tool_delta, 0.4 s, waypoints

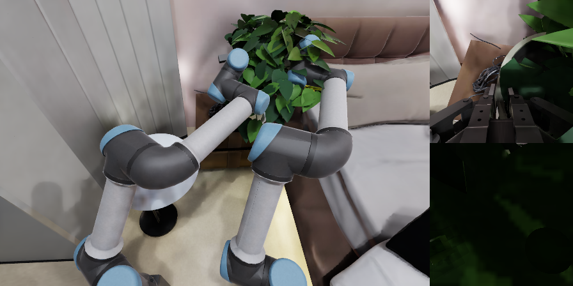R 300 538 952, -21 79 57, 97 11 20, 13. L 68 537 901, -5 72 69, 98 -11 19, 13. Camera 1187, 0 73 68, 100 0 0

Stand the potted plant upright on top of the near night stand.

R522503531500499500487 L522499534500500500487
